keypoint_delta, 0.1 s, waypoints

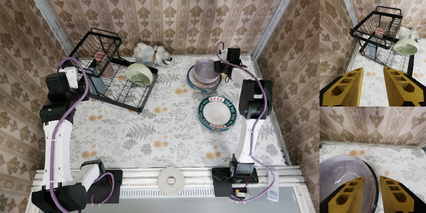R 321 857 758, -6 66 75, 100 0 8, 29. L -353 647 467, -14 59 80, 99 1 16, 40. Camera 948, -3 87 50, 100 3 0

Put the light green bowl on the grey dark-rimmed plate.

R498488484497508493506513488 L500500500503500500494499499
